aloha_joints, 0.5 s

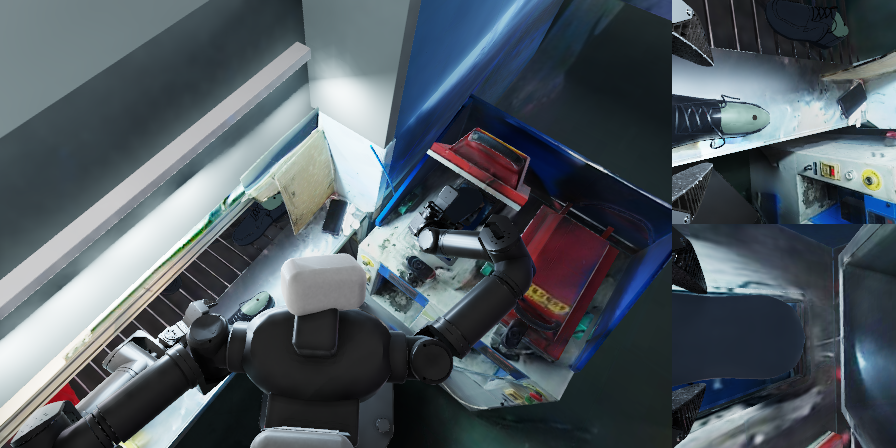R joints 70 -133 -33 -108 -142 -38 -62, 555 -413 150, 51 -54 -67, -70 -71 5, 86. L joints 109 36 50 -145 29 -2 -16, 159 318 134, 56 -40 -72, -64 -76 -7, 92. Camera -130 -47 1351, 46 3 -89, 6 -100 0
[1.896, 0.635, 0.877, -2.534, 0.498, -0.029, -0.288, 1.00, 1.222, -2.325, -0.580, -1.876, -2.486, -0.664, -1.082, 0.93]

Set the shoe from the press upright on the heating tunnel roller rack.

[1.896, 0.635, 0.877, -2.534, 0.498, -0.029, -0.288, 1.00, 1.174, -2.307, -0.574, -1.908, -2.484, -0.650, -1.101, 0.49]
